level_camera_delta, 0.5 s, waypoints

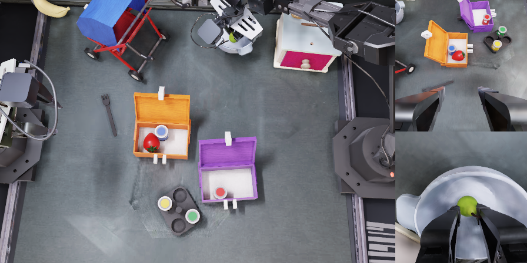R 109 916 522, 1 100 -4, -67 4 74, 17. L -270 676 209, 62 78 -1, -2 1 -100, 42. Camera 939, 1 97 26, 100 -1 0

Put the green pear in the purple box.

R496458504502500502496 L500501501500500500501
